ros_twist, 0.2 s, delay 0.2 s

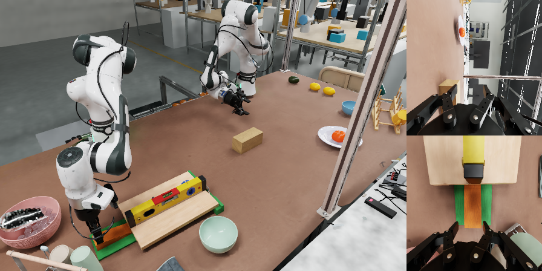R 563 -786 58, -3 0 -100, 100 -5 -3, 68. L 341 183 144, 100 -2 1, -1 1 100, 73. Camera 1270 -850 857, -67 51 -55, 61 79 -1

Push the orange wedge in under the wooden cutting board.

right_twist: {linear: {x: 0.003, y: 0.001, z: -0.022}, angular: {x: -0.02, y: -0.03, z: 0.00}}
right_gripper: {position: 0.068}
left_twist: {linear: {x: 0.000, y: 0.000, z: 0.000}, angular: {x: 0.00, y: 0.00, z: 0.00}}
left_gripper: {position: 0.072}
